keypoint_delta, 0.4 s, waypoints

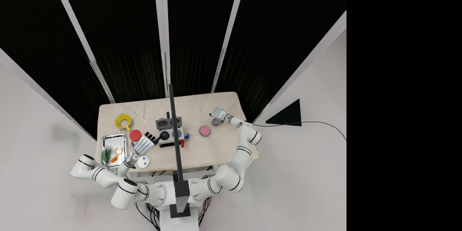R 309 1255 703, 1 100 0, -78 0 63, 78, tips -21 74 137, -33 139 151, -43 76 115, -55 77 96, -72 81 90. L -101 984 422, 78 43 45, 44 -89 11, 79, tips 14 73 137, 29 137 154, 28 82 89, 43 83 79, 60 85 70. Camera 1340, -2 86 51, 100 2 0

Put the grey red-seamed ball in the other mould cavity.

R503501501505501497495500507t500500500i500500500 L500499500502496499497506498t500501499i500499500
